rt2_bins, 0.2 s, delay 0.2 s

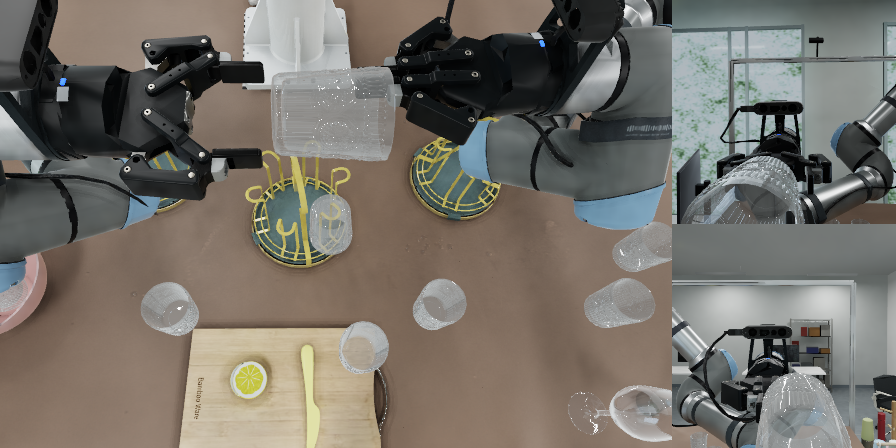R 596 -41 515, 1 100 0, 100 -1 0, 88. L 564 52 517, 5 -100 0, -100 -5 0, 9. Camera 834 -16 815, -40 9 -91, 7 100 7

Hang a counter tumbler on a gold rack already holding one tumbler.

0 128 131 128 128 128 128 116 128 128 128 128 128 128 255
